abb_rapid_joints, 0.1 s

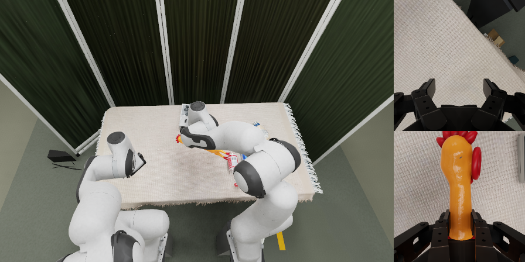R joints 16 7 12 -129 -3 137 -90, 476 1 170, 1 0 -100, 96 -27 1, 27. L joints 3 -40 14 -169 12 128 93, 287 328 198, -1 1 -100, -74 67 1, 71. Camera -148 38 1245, 54 -4 -84, -3 -100 3
T_ROB_R: MoveAbsJ [16.2,7.0,11.8,-129.0,-2.5,136.6,-89.9], vmax, fine, tool0;
T_ROB_R: g_MoveTo 26.6;
T_ROB_L: MoveAbsJ [2.7,-40.3,14.0,-168.7,11.9,128.1,93.3], vmax, fine, tool0;
T_ROB_L: g_MoveTo 70.7;

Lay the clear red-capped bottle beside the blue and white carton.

T_ROB_R: MoveAbsJ [17.9,12.0,13.6,-122.1,-4.2,133.3,-92.9], vmax, fine, tool0;
T_ROB_R: g_MoveTo 0.0;
T_ROB_L: MoveAbsJ [6.4,-39.6,18.1,-166.5,14.3,127.3,97.7], vmax, fine, tool0;
T_ROB_L: g_MoveTo 70.8;
